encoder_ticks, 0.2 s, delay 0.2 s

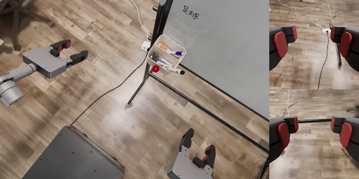R joints 103 -88 72 89 -12 -58 -157, 690 -435 705, 72 -4 -69, -5 -100 1, 106. L joints -82 -92 106 -97 22 44 -29, 703 418 650, 74 1 -67, 3 -100 2, 106. Torso joints 553. Base. Camera 563 -115 1651, 15 11 -98, 60 -80 0
3224,1043,2870,3058,1912,1388,265,106,1121,1004,3252,944,2295,2551,1724,106,553,0,0,2048

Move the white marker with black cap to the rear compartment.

3224,1043,2870,3058,1912,1388,265,106,1121,1004,3252,944,2295,2551,1724,106,553,16,4,2048
